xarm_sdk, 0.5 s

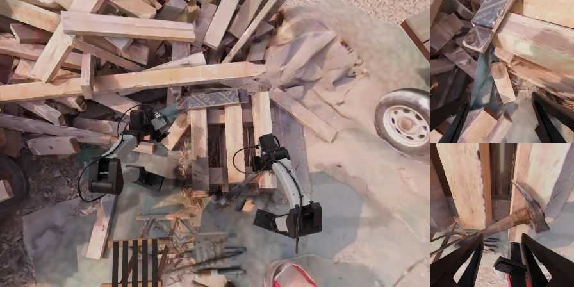R 232 -185 94, -8 8 -99, 39 -91 -11, 64. L 286 341 47, 55 -31 -77, -62 -77 -13, 98. Camera 50 -18 1168, 20 6 -98, 31 -95 0
right.set_servo_cartesian([232.2, -184.7, 93.8, -173.9, 2.3, 23.6])
right.set_gripper_position(552)
left.set_servo_cartesian([286.4, 341.5, 46.9, -170.4, -38.5, -44.9])
left.set_gripper_position(844)

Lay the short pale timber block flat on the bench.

right.set_servo_cartesian([227.3, -190.6, 84.6, -176.6, 2.3, 5.9])
right.set_gripper_position(551)
left.set_servo_cartesian([266.4, 349.7, -23.2, -174.6, -34.0, -32.2])
left.set_gripper_position(850)
